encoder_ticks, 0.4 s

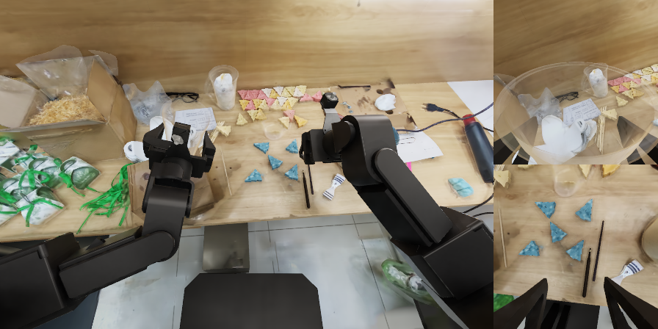R joints -17 21 34 -111 -23 -33 89, 510 -136 158, 37 17 -91, 15 -98 -12, 60. L joints 15 -34 -65 113 -5 60 -34, 518 159 224, 99 1 -10, -2 -95 -30, 85. Torso joints 13. Base. Camera 219 28 594, 51 0 -86, 0 -100 1
1850,2288,2435,783,1788,1671,3055,60,2221,1660,1308,3330,1994,2735,1658,85,13,0,0,2048

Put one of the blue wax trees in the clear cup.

1667,2274,2714,998,1637,1435,3062,61,2176,1599,1287,3287,1625,2643,1412,79,13,0,0,2048
